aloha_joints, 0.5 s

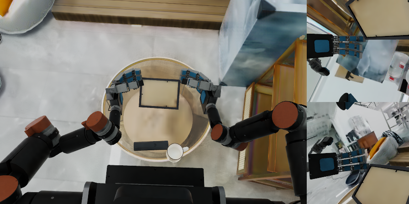R joints -4 89 119 91 9 -69 65, 545 -117 271, 12 99 11, -47 -4 88, 121, tips -101 -41 148, -145 -176 140, -117 -193 138, -104 -235 124. L joints -136 -93 -28 93 21 -91 23, 538 78 261, 22 -98 4, 56 9 -82, 121, tips -103 44 145, -139 178 140, -109 192 140, -94 233 128. Camera 57 -5 1236, 37 2 -93, 3 -100 -1
[-2.381, -1.628, -0.488, 1.629, 0.361, -1.586, 0.406, 0.83, -0.103, 0.044, 0.145, -0.139, 0.178, 0.140, -0.109, 0.192, 0.140, -0.094, 0.233, 0.128, -0.064, 1.561, 2.074, 1.597, 0.160, -1.196, 1.137, 0.85, -0.101, -0.041, 0.148, -0.145, -0.176, 0.140, -0.117, -0.193, 0.138, -0.104, -0.235, 0.124]

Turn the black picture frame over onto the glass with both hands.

[-2.322, -1.677, -0.330, 1.555, 0.637, -1.565, 0.213, 0.83, -0.103, 0.044, 0.145, -0.139, 0.178, 0.140, -0.109, 0.193, 0.140, -0.093, 0.233, 0.128, -0.151, 1.568, 1.969, 1.538, -0.031, -1.371, 1.253, 0.85, -0.101, -0.041, 0.148, -0.146, -0.177, 0.140, -0.117, -0.194, 0.138, -0.103, -0.234, 0.125]
